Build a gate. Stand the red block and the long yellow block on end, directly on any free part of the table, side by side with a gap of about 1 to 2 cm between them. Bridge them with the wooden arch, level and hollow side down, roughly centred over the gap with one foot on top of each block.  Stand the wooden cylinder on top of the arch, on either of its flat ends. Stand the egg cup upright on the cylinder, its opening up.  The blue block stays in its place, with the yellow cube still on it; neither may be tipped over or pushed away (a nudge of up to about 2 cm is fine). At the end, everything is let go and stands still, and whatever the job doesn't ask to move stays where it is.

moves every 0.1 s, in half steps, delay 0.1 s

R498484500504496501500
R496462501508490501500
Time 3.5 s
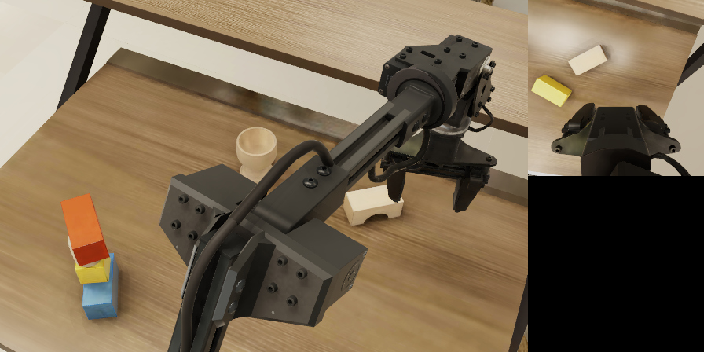C549 R541623348501600497402501522051

R471446505519474505500
R445430511533458507500
R425452510541450507500
R419486511545448507500
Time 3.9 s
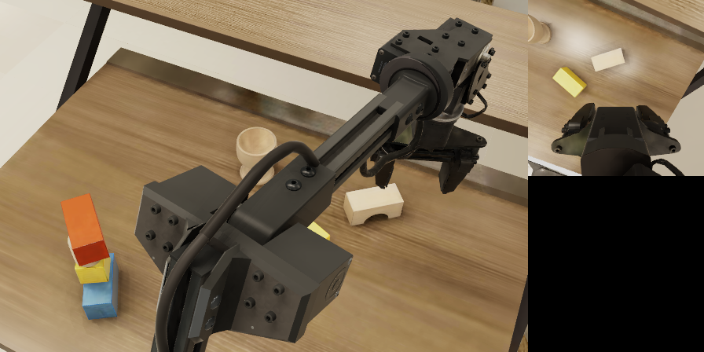C549 R534616350494599513400494497051

R418514509541448511500
R426526508539450510500
R440536507537456510500
R451542504535458508500
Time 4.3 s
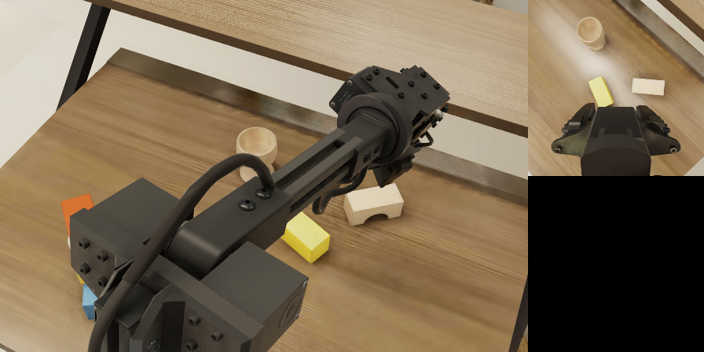C549 R521622352479593531407492463051

R463550502529464507500
R473554502525468508500
R482550499519476507500
R490554496513482506500
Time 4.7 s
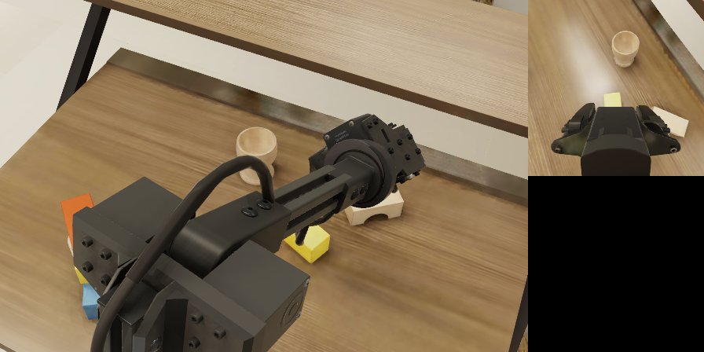C549 R512630353465583542422499438051

R499542496508492503500
R503534496
R502518498
R502508498
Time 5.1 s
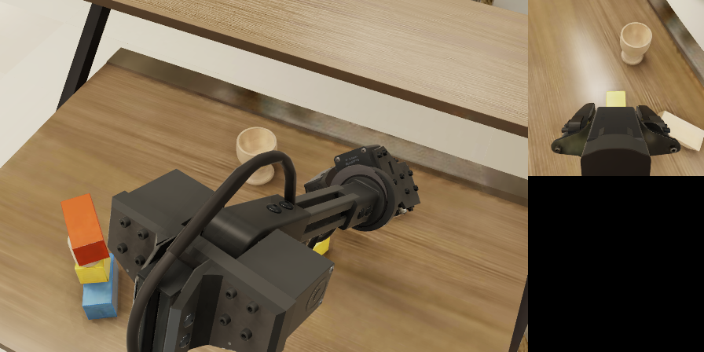C549 R512637353460581543426500433051

hold
hold
hold
R500510500
R500522500
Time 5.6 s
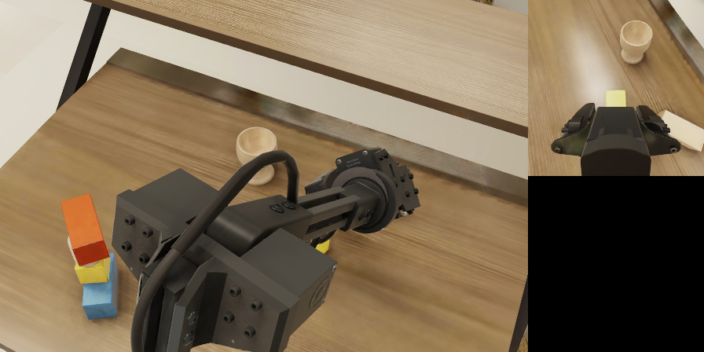C549 R512638353461581544426500433051

R498532500
R498534500
R498530498
R498526498
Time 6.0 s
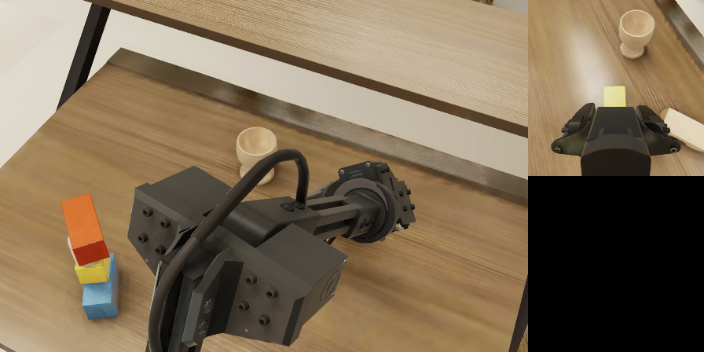C549 R512643354461581544426500433051

R498518500
R500512500
R500504500500500500468
R498502500500500500468
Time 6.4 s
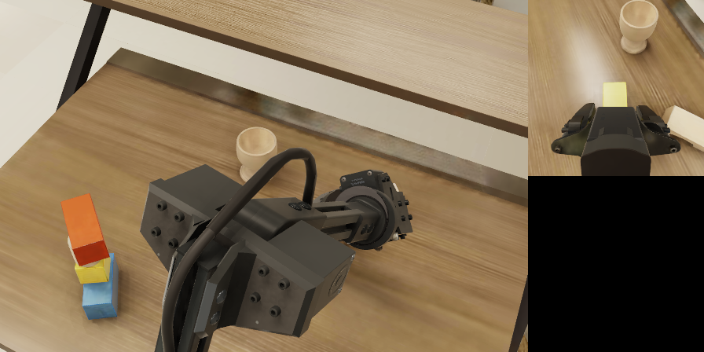C549 R512646353460581544426500433046

R498500500500500500479
R500500500500500500490
R500500500500500500490
R498500500500500500490
R500482500
R498466500
R497448491487502490490
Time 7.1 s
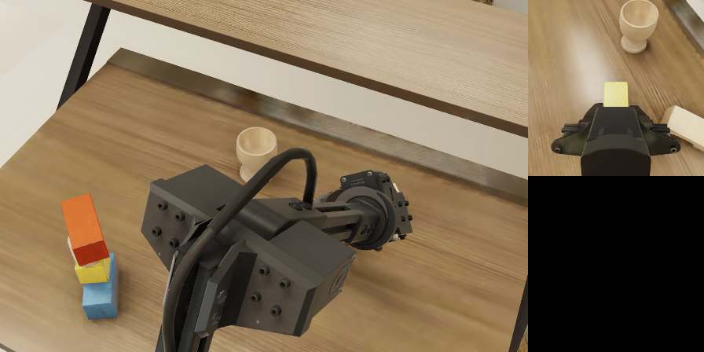C549 R512646353460581544425499434030

R496432487477500478490
R489424482471498469490
R480426476467496466490
R474432473466496462490
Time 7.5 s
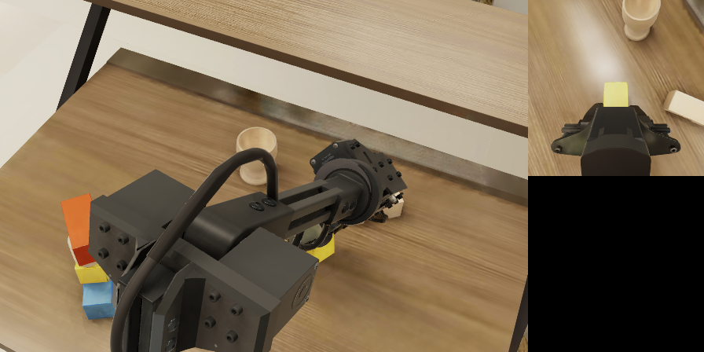C549 R512638347473593526421494439030

R473440469464496462490
R469450467462494461490
R469456465462496461490
R468464462461496463490
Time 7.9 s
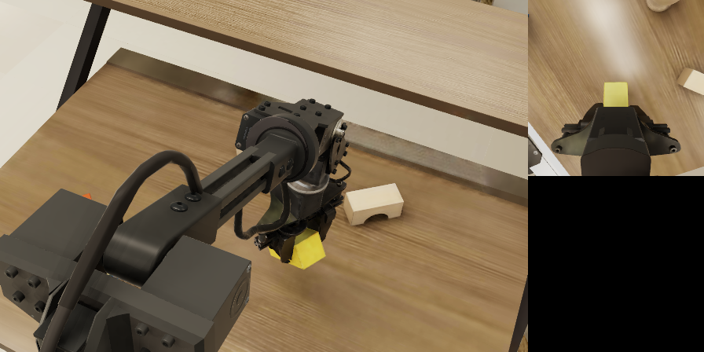C549 R507630337500600491419495442030

R468470460461496463490
R468480458459496463490
R467486456457498463490
R465500452457498465490
